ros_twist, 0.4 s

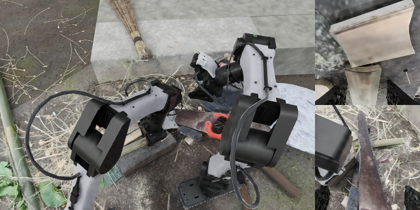R 271 -250 263, 41 57 -71, 80 -60 -2, 77. L 219 -64 87, -4 26 -96, -99 -14 0, 43. Camera -100 7 795, 53 -18 -83, -32 -95 0

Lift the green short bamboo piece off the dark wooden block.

right_twist: {linear: {x: 0.000, y: 0.000, z: 0.000}, angular: {x: 0.00, y: 0.00, z: 0.00}}
right_gripper: {position: 0.078}
left_twist: {linear: {x: -0.001, y: 0.000, z: 0.000}, angular: {x: 0.00, y: 0.00, z: 0.02}}
left_gripper: {position: 0.025}
